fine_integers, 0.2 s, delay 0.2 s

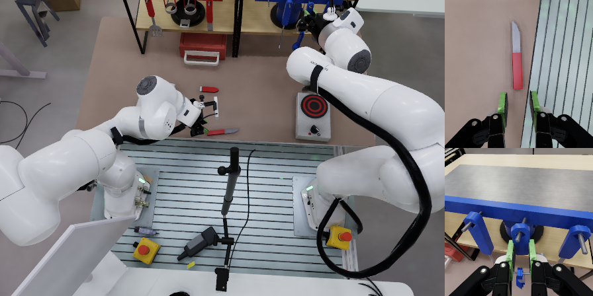R 517 -263 318, 90 20 -38, 22 -97 1, 21. L 191 91 76, 7 -43 -90, -99 -16 0, 34. Camera -303 9 1130, 36 1 -93, 4 -100 1
51710,-26277,31807,-24969,-2863,-16776,2134,19057,9106,7576,21382,-18150,4909,3357

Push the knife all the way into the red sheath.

52801,-26244,31407,-24488,-2836,-17313,0,19057,9106,7576,21390,-18138,4896,3300
